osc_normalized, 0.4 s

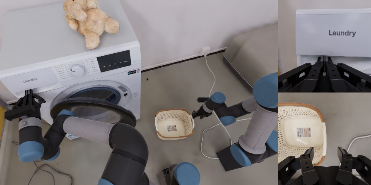R 322 -76 242, 3 14 -99, -25 -96 -14, 51. L 520 833 744, 100 7 -5, 7 -100 0, 1. Camera -1 486 1371, 50 -16 -85, -31 -95 0

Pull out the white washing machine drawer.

[0.000, 0.000, 0.000, 0.000, 0.000, 0.000, -0.21, 0.003, -0.004, -0.019, 0.000, 0.000, 0.000, 1.00]
